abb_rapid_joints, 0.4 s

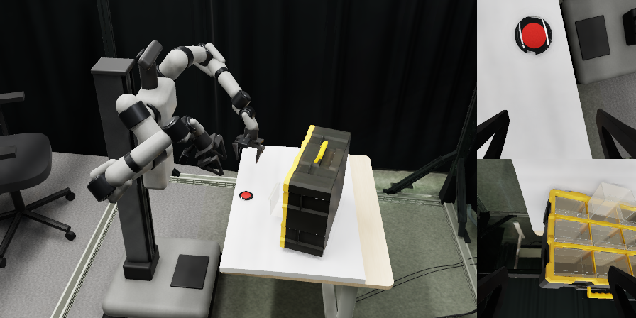R joints 51 79 114 -140 20 -67 -89, 278 -248 344, 58 -1 -81, 0 100 -1, 89. L joints -49 67 -68 -128 3 29 -57, 329 117 122, -11 -31 -94, -97 22 4, 80. Camera 473 -1534 1256, -9 82 -56, 99 11 0
T_ROB_R: MoveAbsJ [50.7,78.6,114.4,-140.3,19.6,-67.3,-88.7], vmax, fine, tool0;
T_ROB_R: g_MoveTo 89.4;
T_ROB_L: MoveAbsJ [-49.4,67.3,-68.1,-127.5,3.2,29.0,-57.1], vmax, fine, tool0;
T_ROB_L: g_MoveTo 80.1;

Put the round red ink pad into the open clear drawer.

T_ROB_R: g_MoveTo 89.3;
T_ROB_L: MoveAbsJ [-43.9,60.3,-63.5,-118.7,4.3,17.9,-58.9], vmax, fine, tool0;
T_ROB_L: g_MoveTo 80.7;
